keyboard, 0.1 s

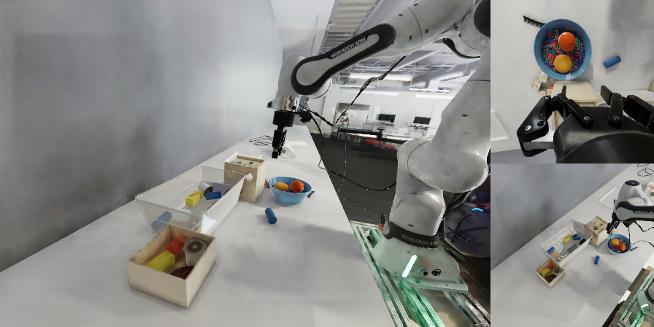R 135 177 734, -8 100 -4, -32 -6 -94, 72. Camera 366, 2 28 96, 100 -8 0

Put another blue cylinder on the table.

> a9 f1 s6 x1
